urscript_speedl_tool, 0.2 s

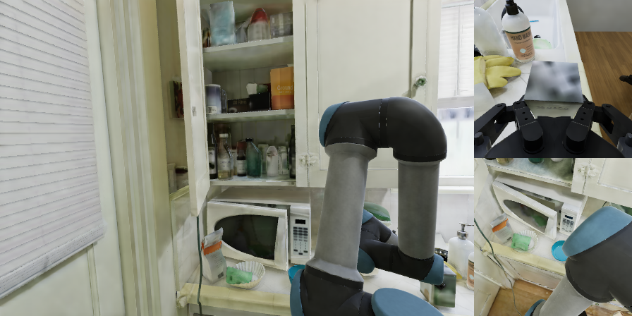R 608 469 693, 74 65 -17, -22 0 -98, 63. Camera 554, 0 9 100, 100 3 0

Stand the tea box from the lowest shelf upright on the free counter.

speedl(in_tool([-0.024, 0.000, 0.021, 0.00, 0.00, 0.00]), a=5)
rq_move(183)
